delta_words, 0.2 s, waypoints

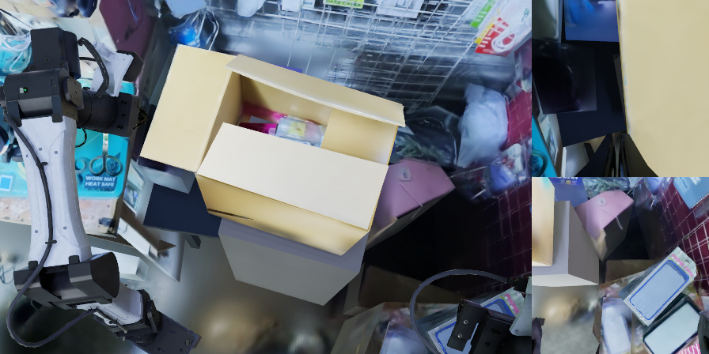R 320 696 52, 17 82 54, 95 0 -30, 98. L -218 755 391, 40 85 33, 90 -29 -33, 6. Camera 1054, 0 94 35, 100 0 0

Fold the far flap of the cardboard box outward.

R tipaway 0 L left 3 down 35 away 2 tipaway 1 ccw 3 tipleft 2 close 1
